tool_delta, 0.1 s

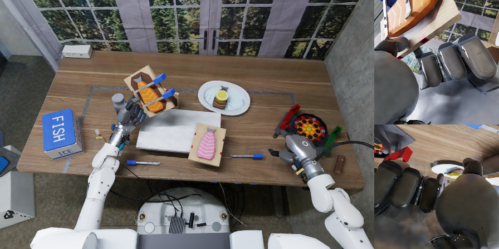R 354 859 410, -33 86 40, -42 25 -87, 45, tips -60 -132 238, -59 -189 237, -25 -143 134, -4 -144 128, 9 -151 122. L -169 731 543, 71 -69 15, 31 49 82, 8, tips -76 150 218, -74 165 218, -40 140 131, -21 144 128, -4 149 121. Camera 986, 1 86 50, 100 -1 0

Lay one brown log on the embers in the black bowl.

R530496502499506511503t500499500i500500500 L500500500500500500492t500500500i500500500r500500500l500500500
